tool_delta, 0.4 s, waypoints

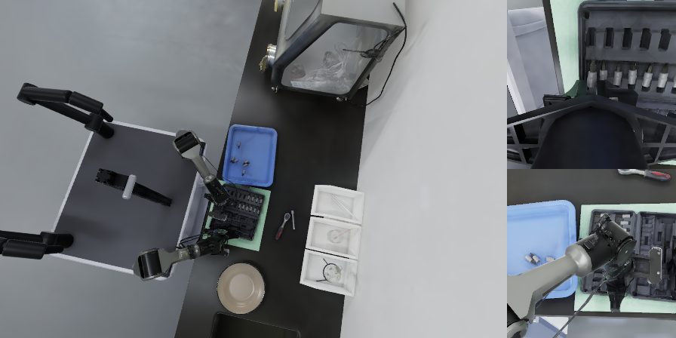R -127 1307 40, 10 94 34, 99 -5 -15, 0. L -149 1292 171, -11 99 2, 96 11 -26, 11. Camera 1337, 1 97 26, 100 -1 0

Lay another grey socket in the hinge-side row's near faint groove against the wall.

R495497510502498501500 L497497496502499502494
